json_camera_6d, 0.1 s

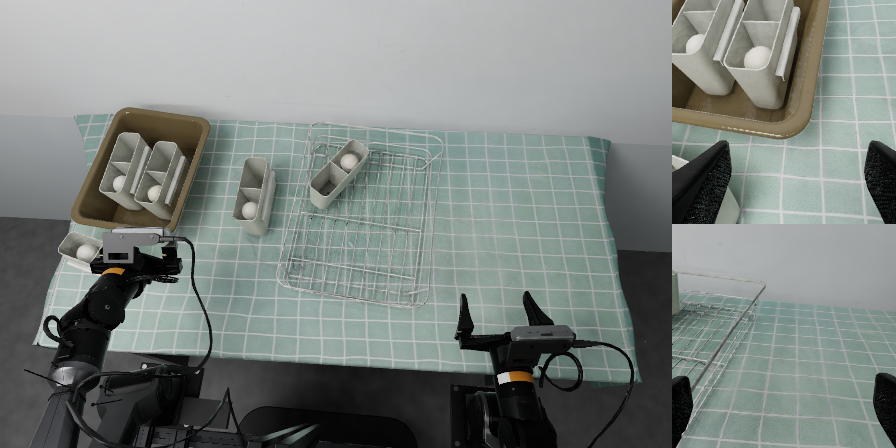R 274 133 748, 0 -78 62, 100 -5 -6, 100. L -339 37 798, -5 -46 89, 100 1 5, 75. Camera 908, 0 -40 -92
{"right": {"position": [0.274, 0.133, 0.748], "rotation": [-0.078, -0.619, -0.782, 0.997, -0.048, -0.061], "gripper": 0.100}, "left": {"position": [-0.339, 0.037, 0.798], "rotation": [0.031, -0.887, -0.462, 0.998, 0.006, 0.055], "gripper": 0.075}}

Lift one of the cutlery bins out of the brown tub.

{"right": {"position": [0.274, 0.133, 0.748], "rotation": [-0.078, -0.619, -0.782, 0.997, -0.048, -0.061], "gripper": 0.100}, "left": {"position": [-0.361, 0.004, 0.808], "rotation": [0.035, -0.933, -0.359, 0.999, 0.023, 0.037], "gripper": 0.074}}
